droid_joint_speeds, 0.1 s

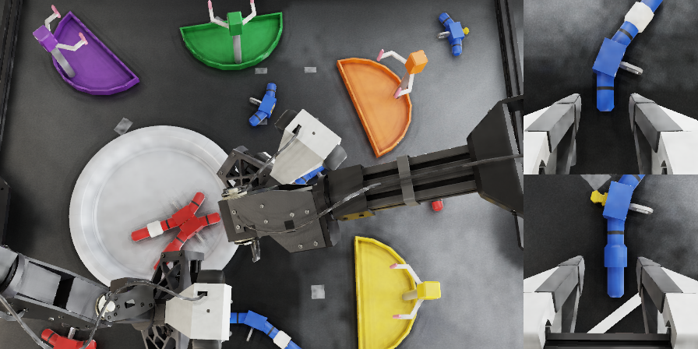R joints 5 35 -7 -22 84 141, 45 -42 51, 39 -30 -87, -63 -77 -2, 37. L joints -25 13 37 -115 -15 96, -138 50 47, -1 -59 -81, -100 2 0, 34. Camera -160 2 802, 28 0 -96, 0 -100 0

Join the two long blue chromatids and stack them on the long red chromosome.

[0.00, 0.04, 0.06, 0.00, -0.08, 0.04, 0.41, 0.02, 0.12, -0.03, 0.33, 0.04, -0.31, 0.47]
